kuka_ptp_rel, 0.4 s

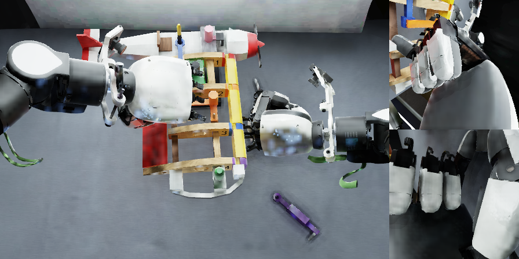R joints -48 -100 136 -68 72 -80, 569 -88 12, 49 17 -85, 22 -97 -7, 14, tips 38 91 68, 40 52 73, 25 72 4, 40 72 -9, 54 69 -26. L joints 19 -73 93 103 -54 3, 497 107 118, -24 -5 -97, 6 -100 3, 13, tips 31 -88 67, 31 -50 67, 17 -69 6, 31 -69 -8, 46 -70 -20. Camera 169 52 745, 44 0 -90, 0 -100 0

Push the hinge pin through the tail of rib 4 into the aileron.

R: PTP_REL {A1 0.16, A2 2.87, A3 -4.42, A4 0.14, A5 -1.51, A6 -0.59}
R: GRIP(0.0)
L: GRIP(0.0)
